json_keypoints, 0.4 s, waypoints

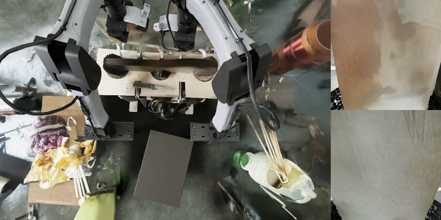R 335 -86 599, 0 -9 -100, 99 -14 1, 74. L 364 136 606, -5 -4 -100, -99 12 5, 74. Camera -2 -11 1192, 13 0 -99, 1 -100 0
{"right": {"points": [335.1, -74.7, 718.7, 288.5, -79.6, 598.6, 382.0, -92.4, 599.9]}, "left": {"points": [370.9, 140.4, 726.0, 317.7, 142.0, 608.6, 411.1, 130.3, 603.9]}}

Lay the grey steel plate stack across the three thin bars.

{"right": {"points": [396.2, -102.6, 716.0, 373.3, -111.7, 592.7, 447.9, -107.8, 601.5]}, "left": {"points": [398.3, 119.9, 715.1, 365.2, 113.1, 594.0, 439.9, 117.6, 596.5]}}
